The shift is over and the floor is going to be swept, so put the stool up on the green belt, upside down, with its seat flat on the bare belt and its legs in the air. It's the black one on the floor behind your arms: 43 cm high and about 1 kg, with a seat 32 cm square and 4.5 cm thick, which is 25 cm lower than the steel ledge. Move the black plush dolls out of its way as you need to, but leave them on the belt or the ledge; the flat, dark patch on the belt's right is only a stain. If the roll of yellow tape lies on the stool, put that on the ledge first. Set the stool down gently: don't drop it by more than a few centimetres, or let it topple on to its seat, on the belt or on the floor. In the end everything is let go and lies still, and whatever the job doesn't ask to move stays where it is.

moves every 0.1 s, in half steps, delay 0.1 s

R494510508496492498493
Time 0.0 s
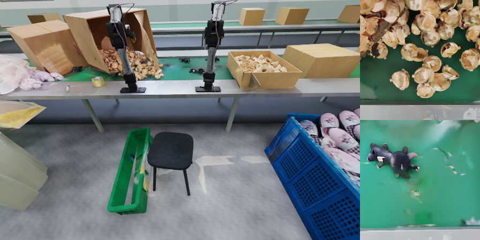C542 R560574573500588548600501497094 L388577576500589545600500500094

R489520515492486496493
R479540529484474495490
R470554540478462491493
R466564544475454489490
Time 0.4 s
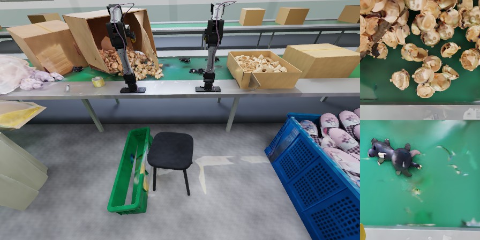C542 R558579576497591542600500506082 L388577576500589545600500500094

R464566544475452487493
R464562542479450487500
R464562542479448487500
R464564544481448487500
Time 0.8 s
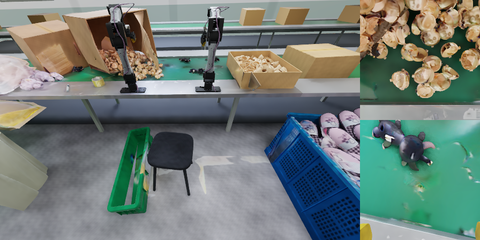C542 R552591583493596527596498529076 L388577576500589545600500500094

R464564546481448487500
R462560546483446489500
R464558548485446489500
R476536531492460490500
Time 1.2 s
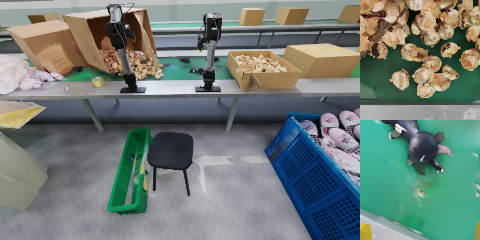C542 R546603590493599514585499552076 L388577576500589545600500500094

R473540529492460490500
R472544531490456491500
R475536527492464492500
R471550529490460493500
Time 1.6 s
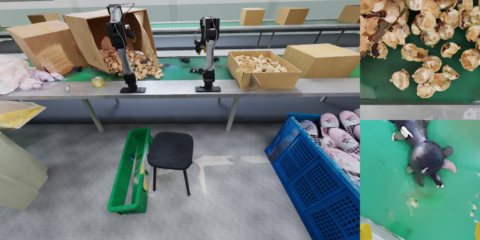C542 R542610596494599509574498567076 L388577576500589545600500500094

R471548527490460493500
R473540525492464492500
R473542523492464492500
R479536519492468494500
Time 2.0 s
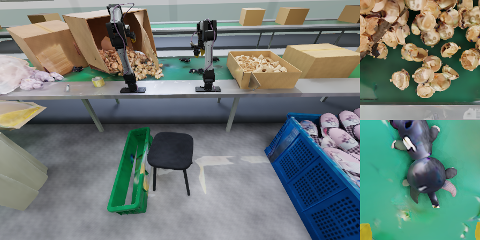C542 R538618600497600504562499578076 L388577576500589545600500500094

R479532519494468494500
R481530517494472494500
R482524509494476496500
R486518507494480496500
